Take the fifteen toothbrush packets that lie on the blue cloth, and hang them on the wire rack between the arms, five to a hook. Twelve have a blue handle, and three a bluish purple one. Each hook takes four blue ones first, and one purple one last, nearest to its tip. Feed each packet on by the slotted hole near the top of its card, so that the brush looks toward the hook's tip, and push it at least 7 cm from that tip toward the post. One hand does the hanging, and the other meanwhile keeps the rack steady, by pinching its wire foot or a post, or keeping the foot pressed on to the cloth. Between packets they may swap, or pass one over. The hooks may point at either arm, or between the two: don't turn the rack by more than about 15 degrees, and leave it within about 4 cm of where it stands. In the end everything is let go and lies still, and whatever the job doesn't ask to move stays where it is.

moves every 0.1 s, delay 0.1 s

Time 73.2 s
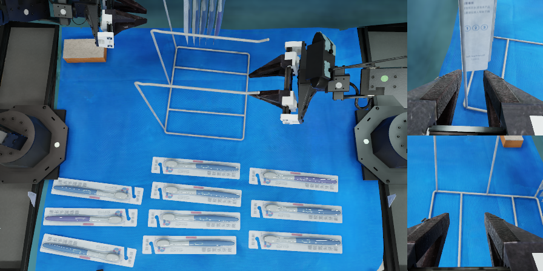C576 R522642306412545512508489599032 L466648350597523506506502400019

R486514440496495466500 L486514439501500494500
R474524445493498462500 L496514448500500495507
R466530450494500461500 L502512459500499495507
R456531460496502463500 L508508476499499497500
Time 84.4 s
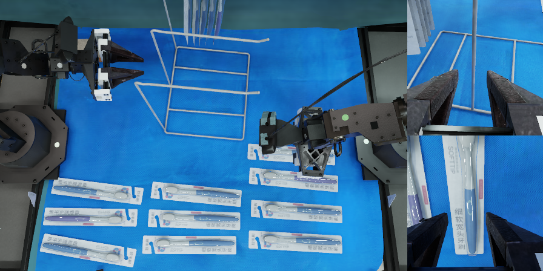C576 R553679285502600500508500600035 L467654329598516507507502400026

R466505504
R478507502
R487505502
R491503501
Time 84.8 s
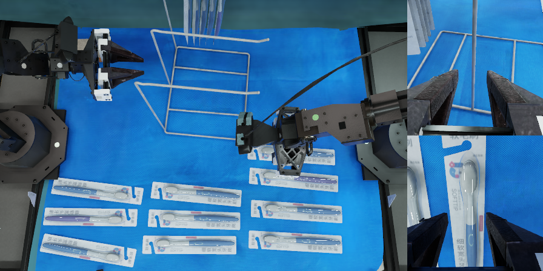C576 R546682286503600500507500600035 L467654329598516507507502400026

R493500501
R494499501
R494499501
R495499501
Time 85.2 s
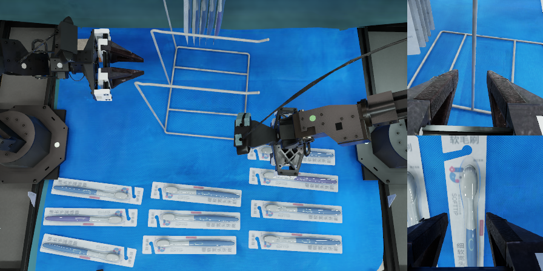C576 R545682286503600500507500600035 L467654329598516507507502400026

R494498501
R495498501
R497499501
hold
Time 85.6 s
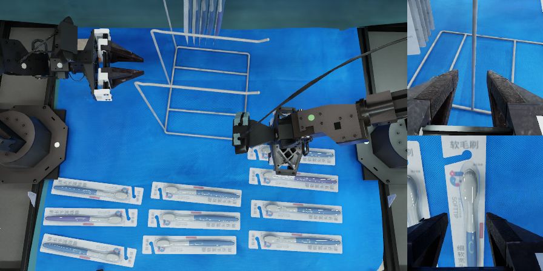C576 R544682286502600500508500600035 L467654329598516507507502400026

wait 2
R503507502 L505502501
R506514503502500500500 L511503501
R508519502 L517504501
R510522500 L520504500
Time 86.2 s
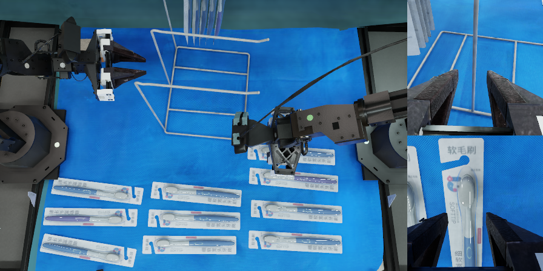C576 R544685287500600501507499600035 L470655329598516507507502400026

R509519500500500498494 L520503501
R508515499500500498494 L521503502
R506510499500500499492 L518502502
R506507499500500499495 L516502501
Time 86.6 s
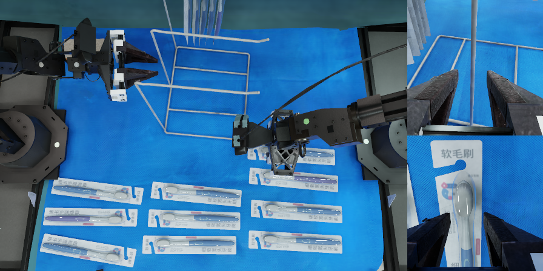C576 R544689287500600501507499600028 L476657329598516507507502400026

R506508499 L512502501
R507509499 L510501501
R507507499 L507500501
R507506499 L506500500
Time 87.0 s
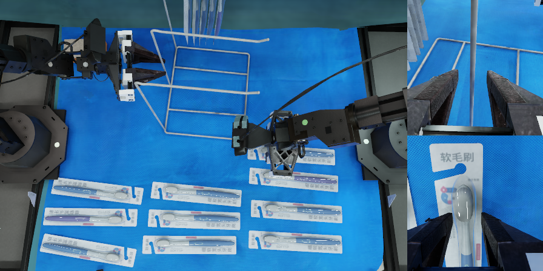C576 R544690287500600501507499600026 L479657330598516507507502400026

R507504499 L504500500
R506502499 L503500500
R506502499500500498482 L502500500
R507502499500500498482 L502499499
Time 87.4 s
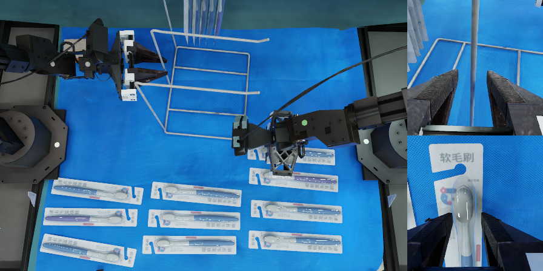C576 R545691287500600501507499600019 L480657330598517507507502400026

R506502499500500499489 L502499499
R506502499500500499489 L502499499
R506502499500500499489
R505502499
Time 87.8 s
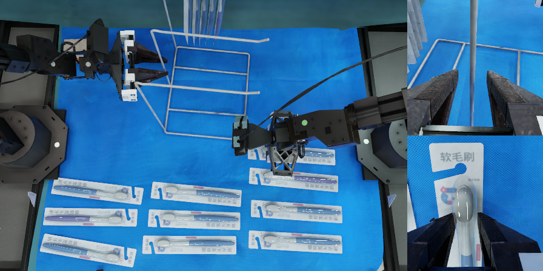C576 R545691287501600501507499600019 L480657330598516507507502400026

R505502499
R504502499
R503501500
R502502500
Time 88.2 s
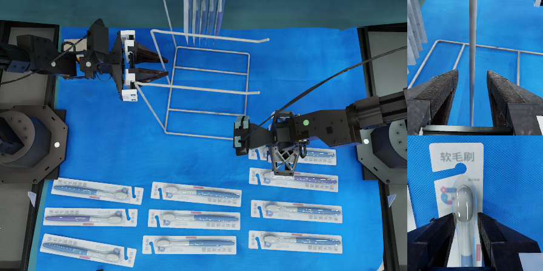C576 R545691287500600501507499600019 L480657330598516507507502400026

R502501500
R501501500
R501492500
R500484500 L500500501
R496462505502501506490 L500499501500501500492
R490442509504502515490 L499500500500500500492
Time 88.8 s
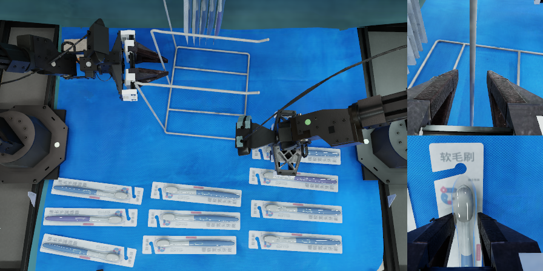C576 R548687287502600502507498600019 L480657329598516506506503400023

R486432519507503527490 L500499501500500500492
R486434526509504535490
R487440530509504539490 L499500500500500500495
R487445532509504540490
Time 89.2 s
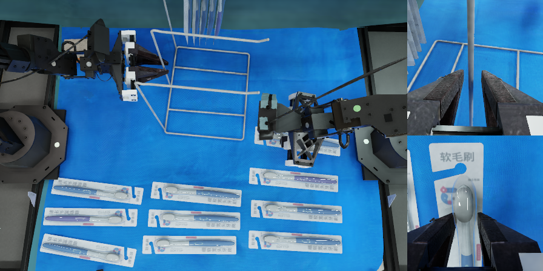C576 R544666294467594511513493599019 L481657329598517506506503400015

R487450532508503540490 L500500500500500500495
R488453532508502540490
R491458532507501540490
R494462531507500540490 L499500500
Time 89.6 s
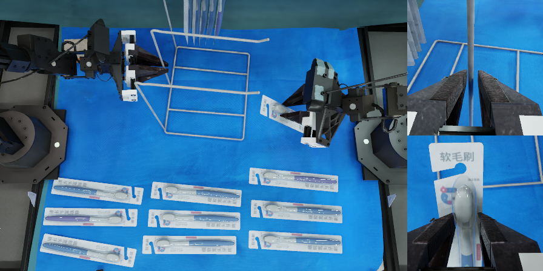C576 R541651305428567520519492598019 L481657329598517506506503400009

R497466530505498537490 L500500500
R500469527504496533490
R502468526503493529490 L500500500500500500491
R503466525502492527490 L499500500500500500491
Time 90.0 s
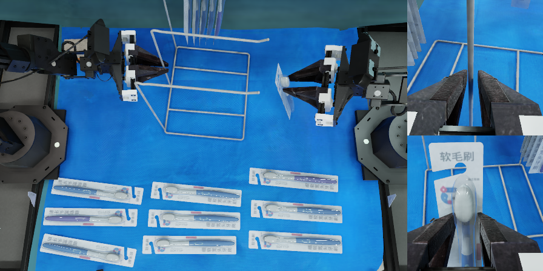C576 R541640315407530520520497598019 L480657329598517506506503400001

R501465523501491525490
R498464521500491523490
R484472514499493516490
R470477509500496510490
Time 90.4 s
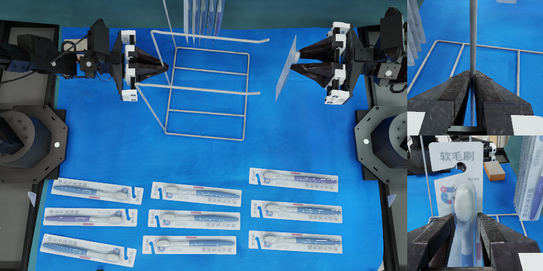C576 R540631322401505511511502599019 L480657329598517506506503400002

R469483504501498505490
R476486502501499503490
R486489504
R492490505
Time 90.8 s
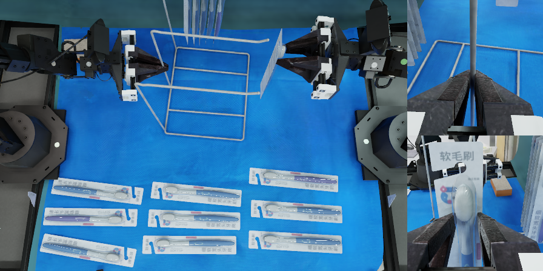C576 R533629322400504509509503600019 L480657329598517506506503400002

R494491505
R495490504
R495490503
R495490503
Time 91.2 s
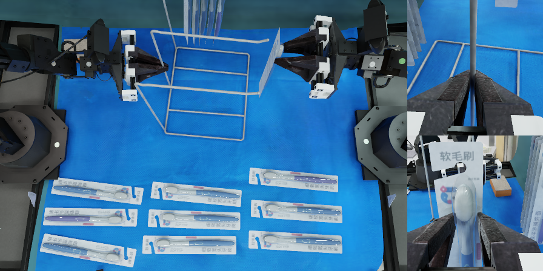C576 R532629322400503509509503600019 L480657329598517506506503400002

R496493503
R498495501
R499497501
R500498500
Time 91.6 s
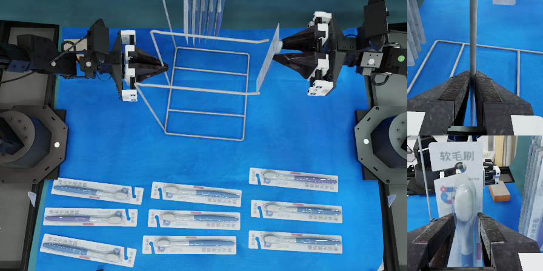C576 R531627323400502509509502600019 L480657329598517506506503400002

hold
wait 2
R496503500
R491506500
R489505499
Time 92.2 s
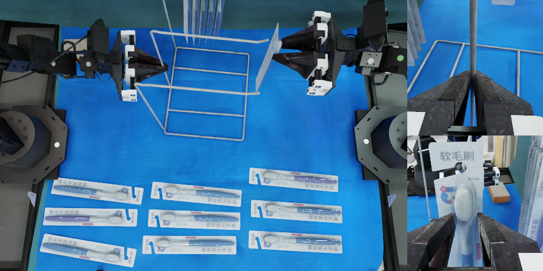C576 R530628323400502509509501600019 L480657329598517506506503400002

R490503499
R492502500
R494502501
R496501501
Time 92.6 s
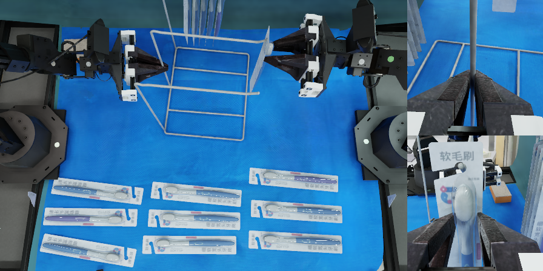C576 R527629323400502509509502600019 L480657329598517506506503400002

R498500501
hold
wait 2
R499501500
R499503500
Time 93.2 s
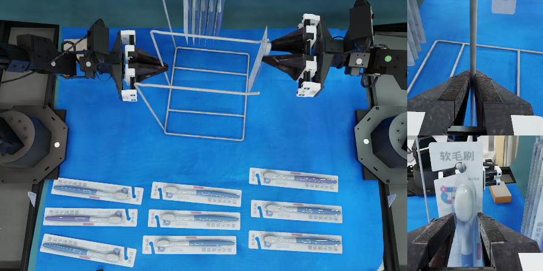C576 R527629323400502509509502600019 L480657329598517506506503400002

R497504500
R496505500
R495506500
R494506501
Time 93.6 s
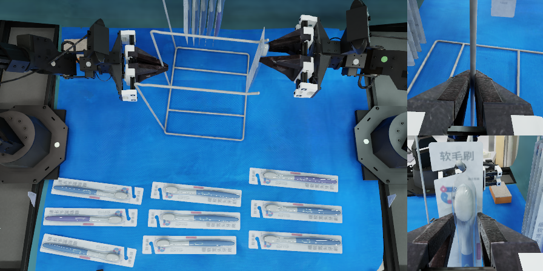C576 R525631323400501509509502600019 L480657329598517506506503400002

R492504501
R489502501
R481501502
R474501503
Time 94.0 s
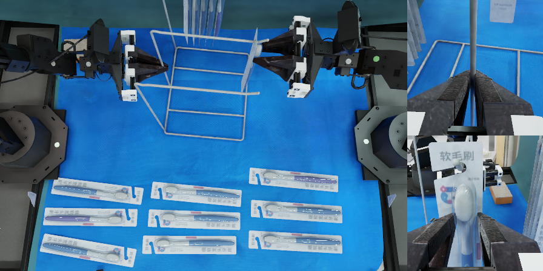C576 R521632324400501509509502600019 L480657329598517506506503400002

R467501503
R464501504
R466500504
R469500504
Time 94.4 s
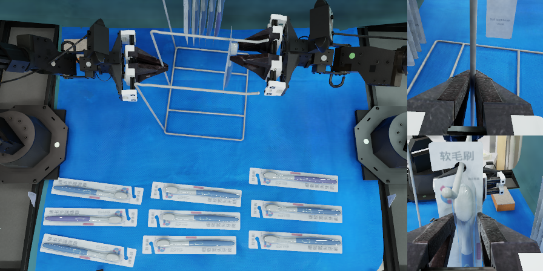C576 R509632325400502509509502600019 L480657329598517506506503400002

R476500503
R481501502
R490500502
R496500501
